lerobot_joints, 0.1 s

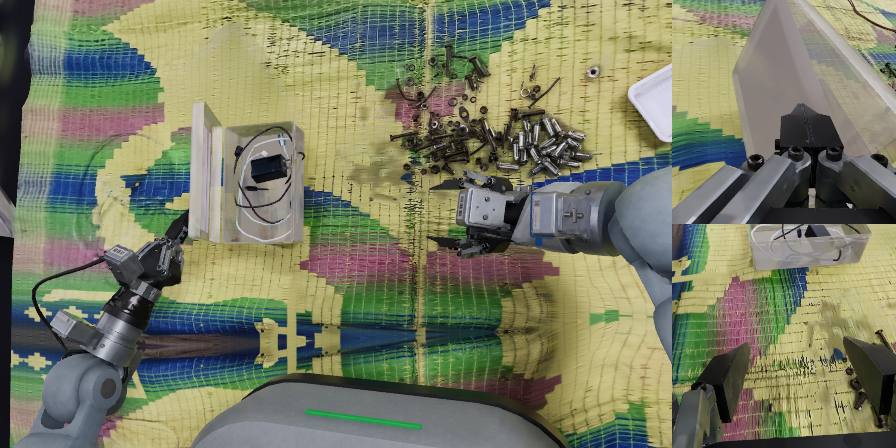R joints -64 47 2 87 7 6 -58, 314 -90 154, 6 82 -57, 100 -8 0, 65. L joints 109 -66 -40 -100 -30 -6 23, 321 287 182, 86 -31 -41, -24 -95 20, 0. Camera 284 -198 850, 2 34 -94, 0 -94 -34
{"right_j1.pos": -64.2, "right_j2.pos": 47.5, "right_j3.pos": 1.9, "right_j4.pos": 87.4, "right_j5.pos": 6.9, "right_j6.pos": 6.1, "right_j7.pos": -57.6, "right_grip.pos": 64, "left_j1.pos": 108.6, "left_j2.pos": -65.6, "left_j3.pos": -39.7, "left_j4.pos": -100.0, "left_j5.pos": -30.0, "left_j6.pos": -6.4, "left_j7.pos": 22.7, "left_grip.pos": 0}

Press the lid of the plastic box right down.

{"right_j1.pos": -64.2, "right_j2.pos": 47.5, "right_j3.pos": 1.9, "right_j4.pos": 87.4, "right_j5.pos": 6.9, "right_j6.pos": 6.1, "right_j7.pos": -57.6, "right_grip.pos": 65, "left_j1.pos": 107.0, "left_j2.pos": -66.5, "left_j3.pos": -36.1, "left_j4.pos": -103.3, "left_j5.pos": -25.2, "left_j6.pos": -1.2, "left_j7.pos": 17.5, "left_grip.pos": 0}
